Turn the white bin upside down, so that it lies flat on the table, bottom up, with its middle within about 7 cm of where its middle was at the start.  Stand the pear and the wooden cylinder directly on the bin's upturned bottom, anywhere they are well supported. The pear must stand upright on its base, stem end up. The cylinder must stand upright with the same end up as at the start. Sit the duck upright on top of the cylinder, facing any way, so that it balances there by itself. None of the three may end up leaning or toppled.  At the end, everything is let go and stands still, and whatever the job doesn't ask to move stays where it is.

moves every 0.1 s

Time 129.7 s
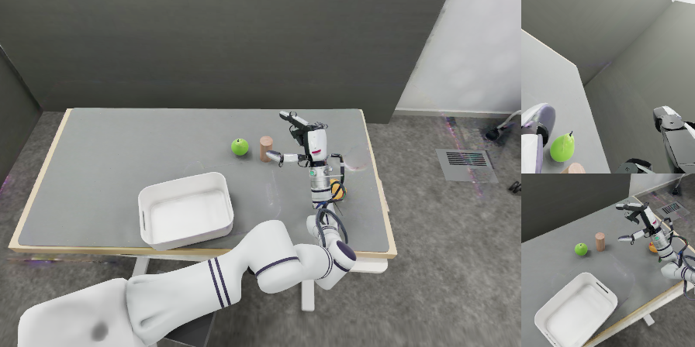C556 R513685412413503550533429562095e545692318

R497501497499497494460
R494503495498494489460
R489505490497490481460
R485507487496487475476
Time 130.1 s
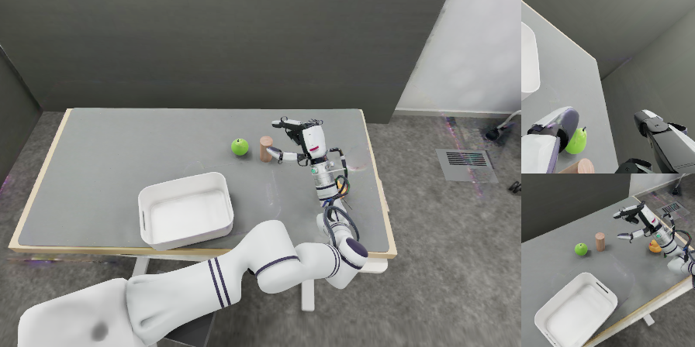C556 R509686409411522540512427567051e552684318

R483507485495485471488
R482508484494484470500
R480510482493484470500
R479511481493485469500
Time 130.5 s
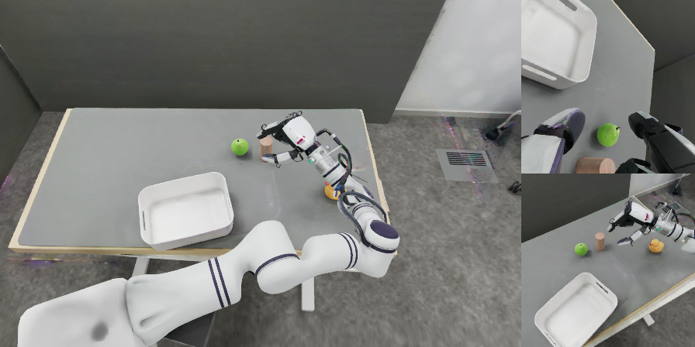C556 R501690403422559518468437571044e563664320

R475512478493486469500
R473513476492486469500
R469516473490489469500
R468517473490492469500
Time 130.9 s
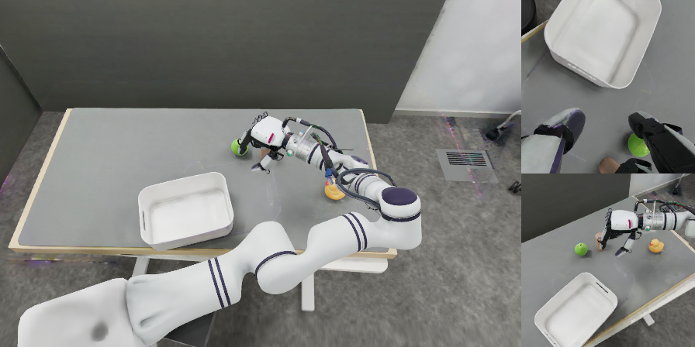C556 R490695394452588499436466569044e565638325

R467518471489495471500
R470518475492497472500
R472517476492499472500
R474517475492501472500
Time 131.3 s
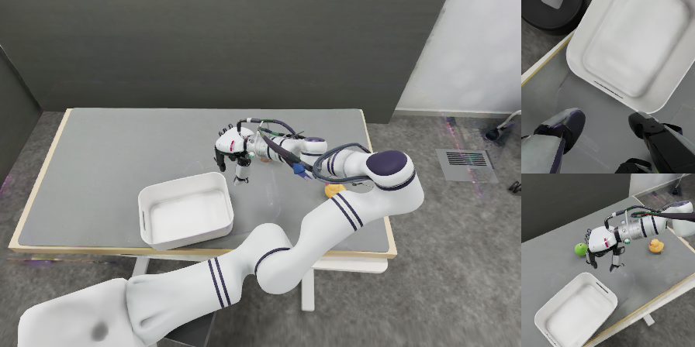C556 R477701385489598487428501569044e556619333

R474518472493502472500
R474519471493503472500
R473520467494507474500
R472519465497509475500
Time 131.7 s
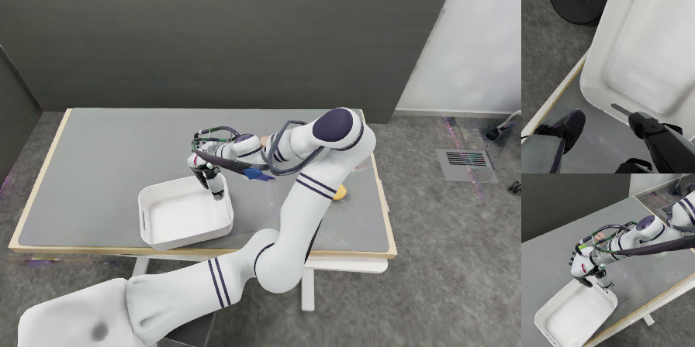C556 R464706373520595476441531575044e531607347

R471519459500512481500
R470518456503515486500
R476519459505515490500
R479520463506515494500
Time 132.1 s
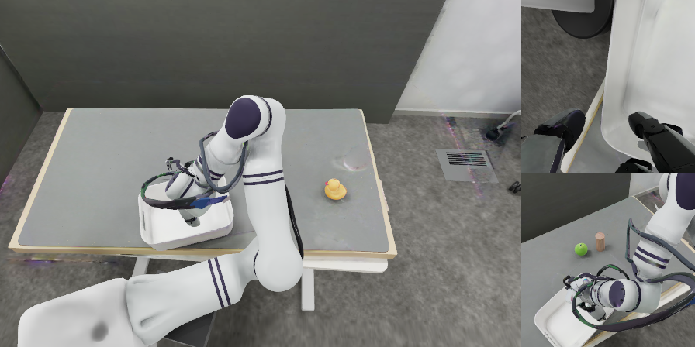C556 R451713357526592472468536588044e495604351

R487521475505510496500
R493523484504505497500
R498514493502502498500
R500505497
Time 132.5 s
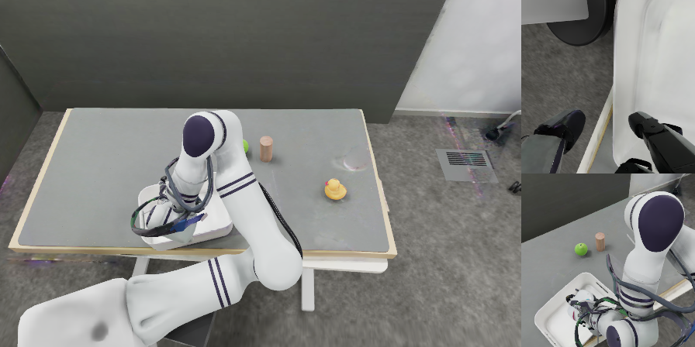C556 R449719351527593473475533591044e478609348

hold
hold
hold
R501511500500500500482
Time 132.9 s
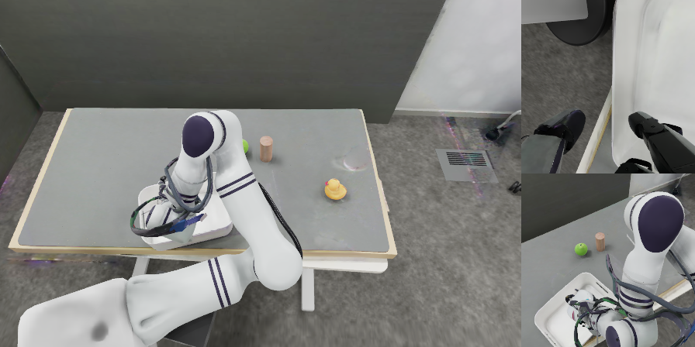C556 R448720351526593474475533591041e477610348

R501521500500500500482
R502526499500499500489
R501527499
R502524499
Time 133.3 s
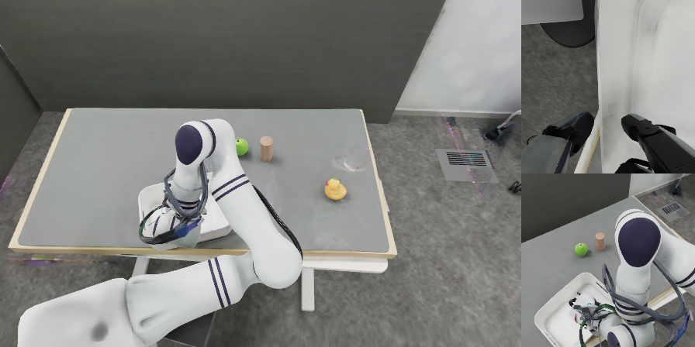C556 R449730352526593474475532591027e473617349

R501519499
R500510499
R500503499
hold
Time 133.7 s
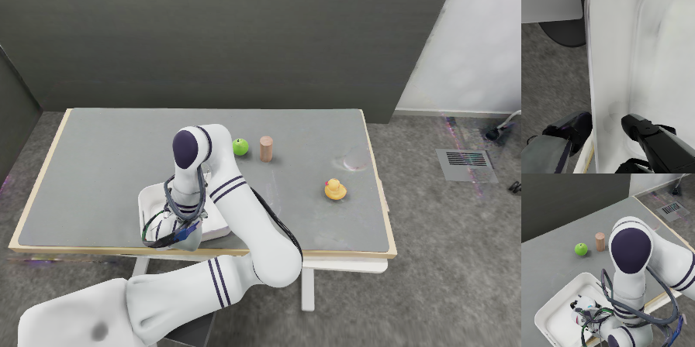C556 R449733351526593474475533591027e471621350

hold
R500500500500500500474
R500500500500500500474
R500500500500500500486
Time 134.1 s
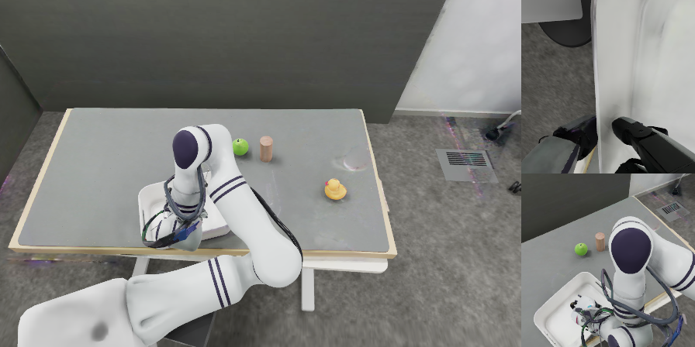C556 R449733351526593474475533591006e471621350

hold
hold
hold
R500493501498500499498
R499484502495500498498
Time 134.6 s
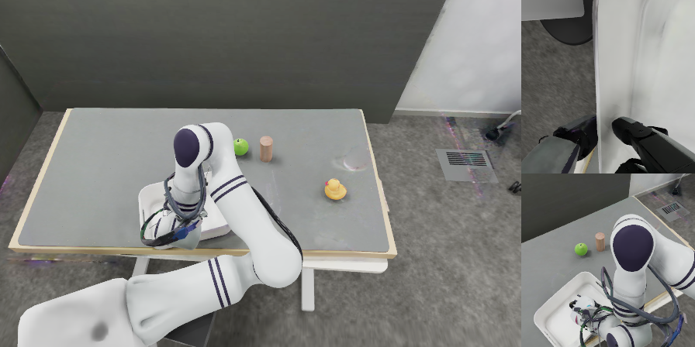C556 R449732351528592474474534591006e472620350

R498475505492502499498
R496471507491502499499
R494470510491502500499
R492471511492503501500
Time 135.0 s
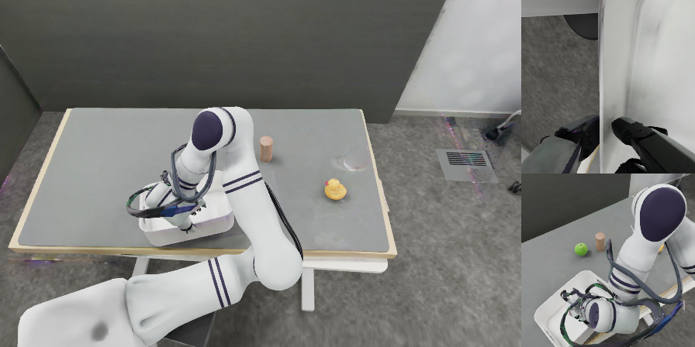C556 R450721354533586462476547585004e483609350

R492473513493503501500
R492474513493502500500
R491474514493502500500
R491474515493503501500
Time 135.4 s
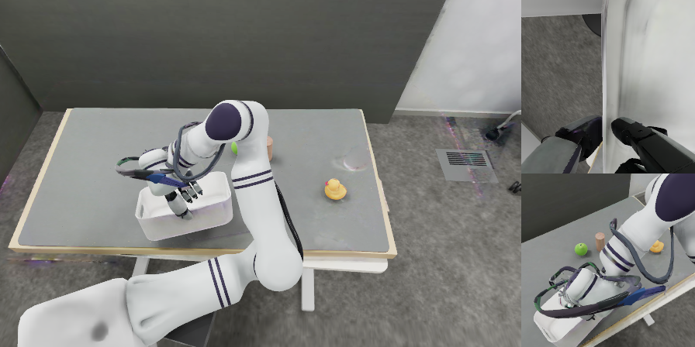C556 R448711359535581453477556580003e490606351

R492473517492503501500
R492473519492503500500
R491474519492504500500
R492475519493503499500
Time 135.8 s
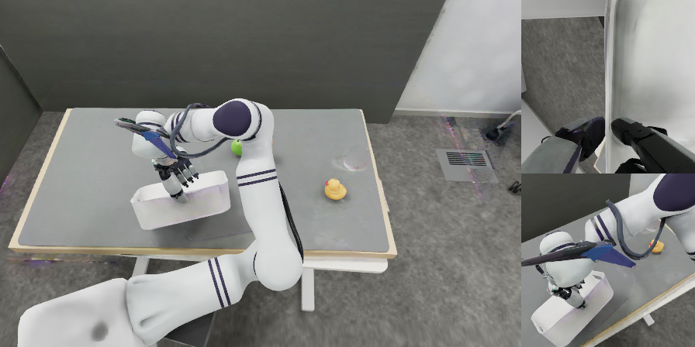C556 R446700366537575444479565573002e493608353

R493479517494503499500
R493482514494502500500
R496490507496501500500
R497497502
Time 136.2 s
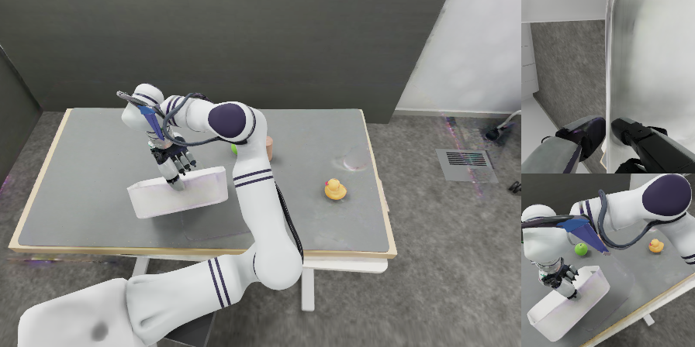C556 R444695371536571439481569569002e490611354

hold
hold
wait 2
R496498497498506500500
R493497494497513499500
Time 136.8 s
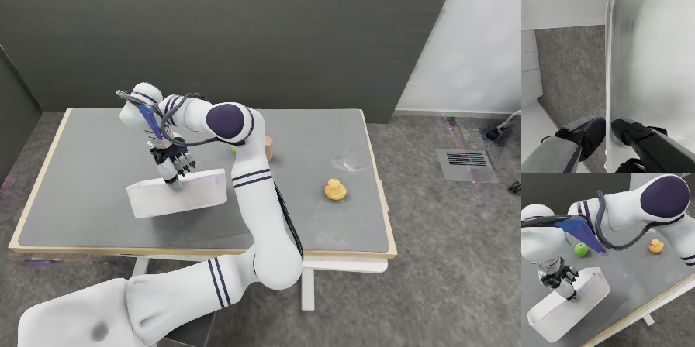C556 R443694370532569435486571569002e489612354

R489497492494521499500
R487497491491527499500
R487497493488530500500
R488497496487530501500
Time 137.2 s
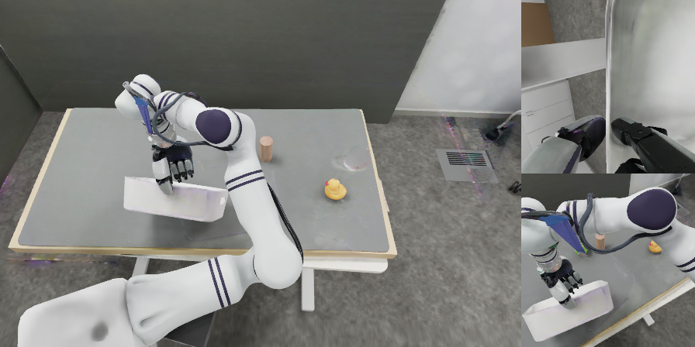C556 R437693367503559419511580559002e484615355

R488497500487531503500
R487496502488531505500
R486496507488530507500
R485496510487529509500
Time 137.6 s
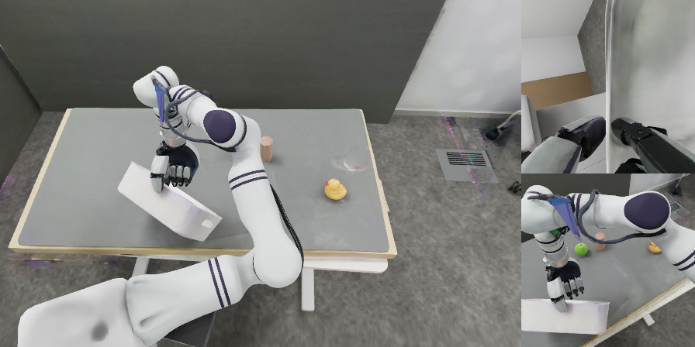C556 R431691367467545417525589539002e486619357

R482496514488530511500
R479495517489530512500
R478496520490528514500
R478497521491528515500
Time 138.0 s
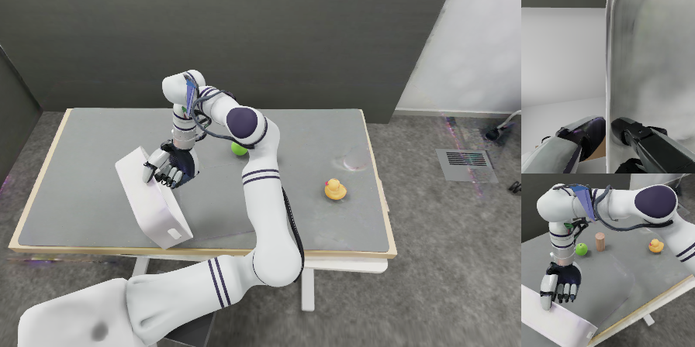C556 R421690376424522439519598510002e498623361

R479499521493529517500
R479501520495528518500
R483508516497524516500
R485515514499521513500
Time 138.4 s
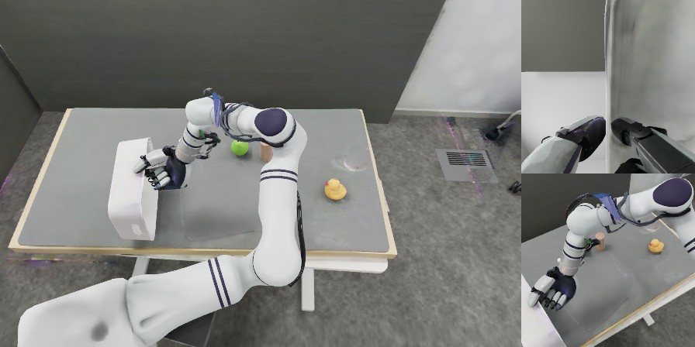C556 R413692384404499473499600500002e510626363

R491522508500513508500
R495524503500505505500
R502518502500502502500
R507511501
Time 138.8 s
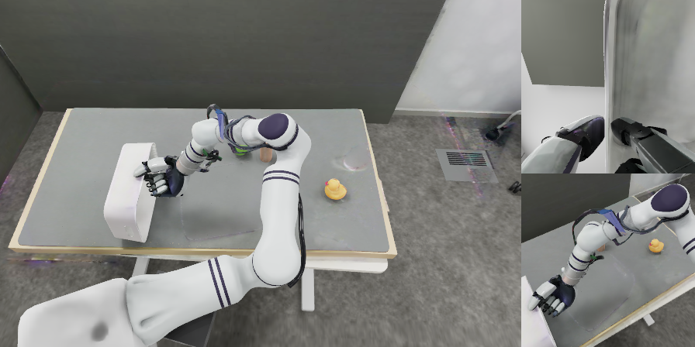C556 R411699385402492480492600500002e513630364

R520507501500501500500
R532506501
R541507501499501500500
R544508501
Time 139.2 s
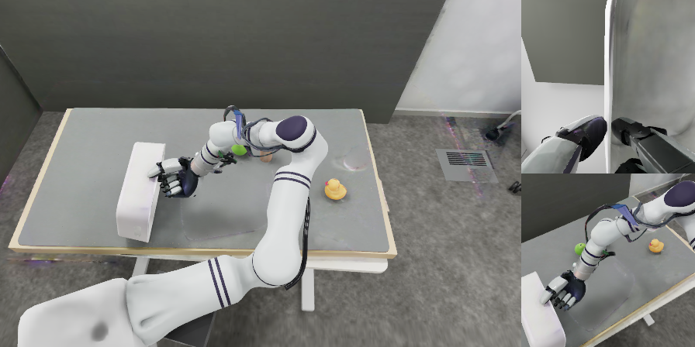C556 R423700385402491480491600501002e523631362

R545510501499501501500
R544513501
R542517501499501501500
R540519501
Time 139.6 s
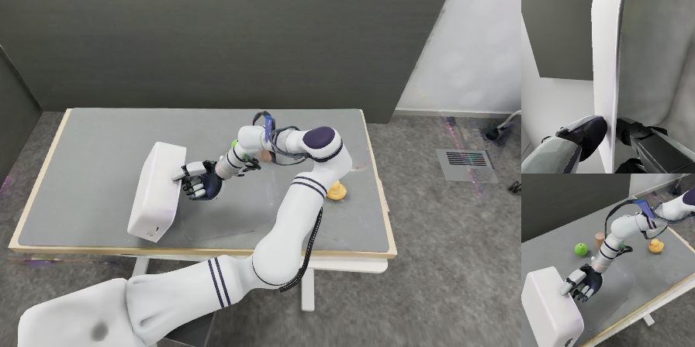C556 R439705385403489479489599501002e535636358

R537521501498502501500
R533522502
R522517501
R512511500
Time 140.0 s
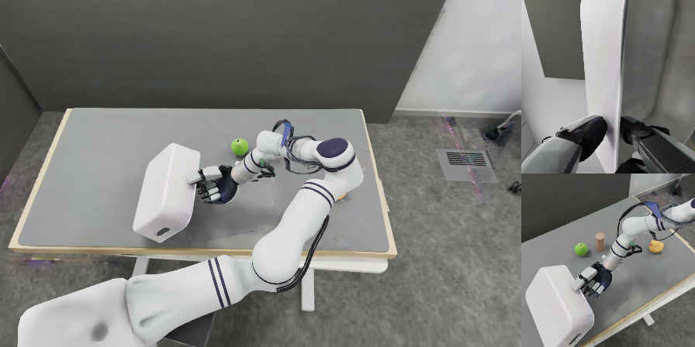C556 R447709386403486480486599500004e542640355

R506507500
R505507500
R505507500
R505507500
R505507500
R505507500
R511508497500501496540
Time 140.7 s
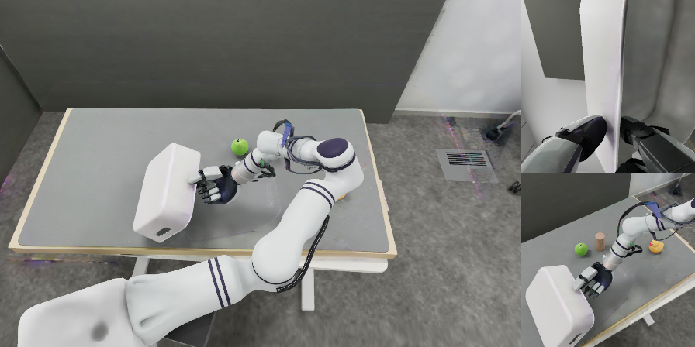C556 R448709386403486480486599500004e542640355

R517509495500501494540
R517507494500499492540
R511502496500499492540
R510507496501499491536
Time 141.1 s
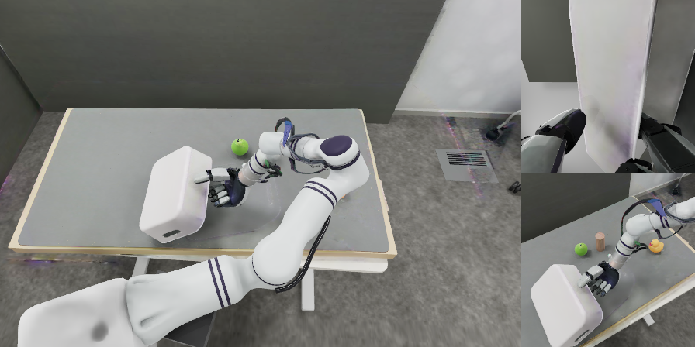C556 R454713384402497482497600499041e543637354

R510512496501499491526
R511519497501499492517
R512523499501499493510
R515526500500500493507
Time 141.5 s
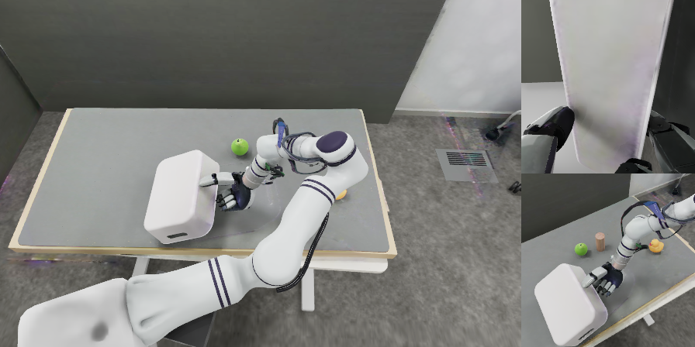C556 R459721383402509481509600501063e541635355

R517528501500500494505
R518529500500500495505
R518529499499500496500
R514524498499500497500
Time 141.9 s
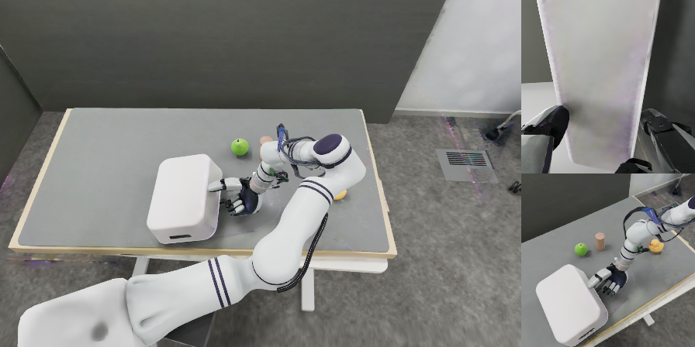C556 R465730384403515480515599501069e540638356

R509518500
R506512501
R506510500
R508506500
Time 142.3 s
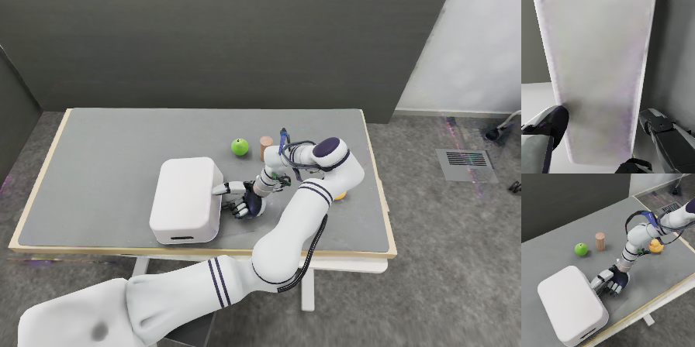C556 R468736384403516480516599501070e540641356

R511502500
R516500501
R518499501
R518497501
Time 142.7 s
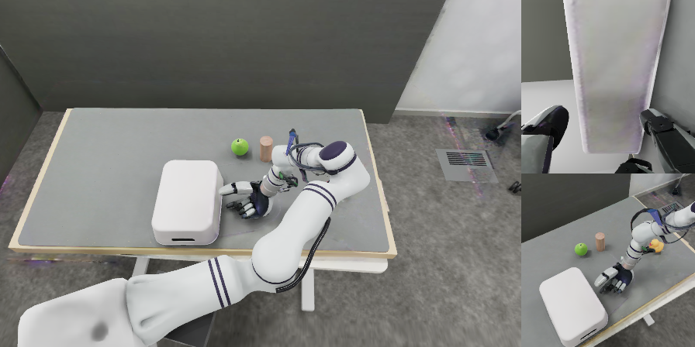C556 R473736384403516480516599501070e543642354

R516494500
R509495501
R503498500
R501500499
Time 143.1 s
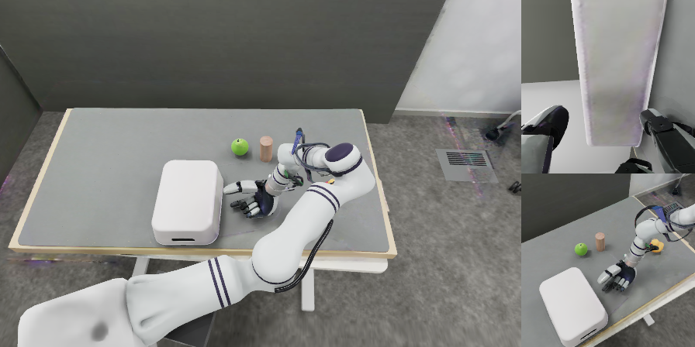C556 R477734384403515481516599501070e546641352

hold
hold
R506494507501499498513
R510487515502498496513
R516477529506496491509
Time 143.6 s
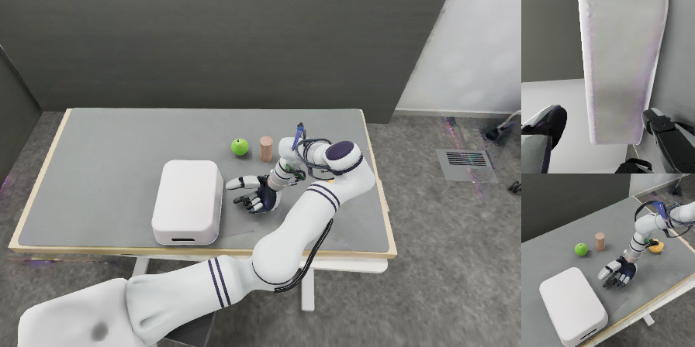C556 R479732387404518480518598502074e545640352

R520470537509494487506
R522465543513491481505
R523464544514489477500
R521467542516488476500
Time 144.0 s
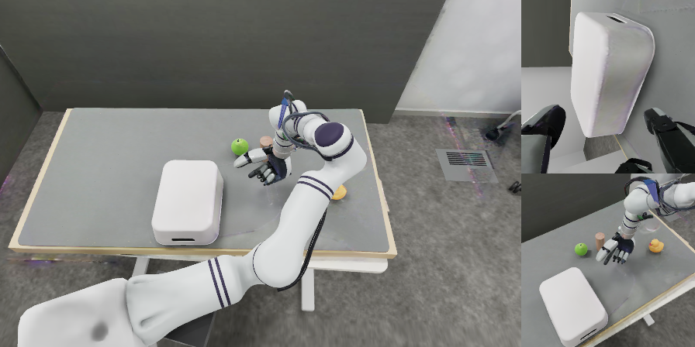C556 R490718404417549474544587523077e537627355

R519472539516488475500
R517478536516487474500
R516481536516487474500
R515487535516486474500
